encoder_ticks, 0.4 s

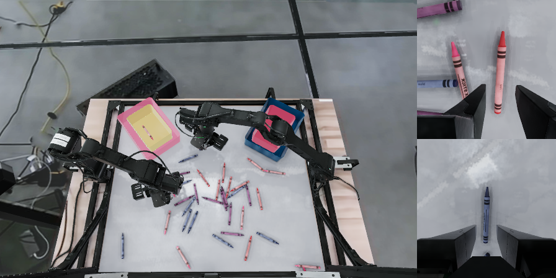R joints -17 142 129 -72 0 -73, 159 18 43, 3 4 -100, -57 -82 -5, 26. L joints -14 94 53 -50 0 58, -64 204 42, 0 0 -100, -29 96 0, 25. Camera -296 10 1036, 42 0 -91, -1 -100 0
1851,3669,3521,1233,2051,1213,26,1887,3113,2655,1479,2049,2713,25

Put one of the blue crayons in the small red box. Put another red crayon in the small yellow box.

1851,3678,3467,1300,2049,1213,22,1889,3150,2613,1559,2049,2722,22
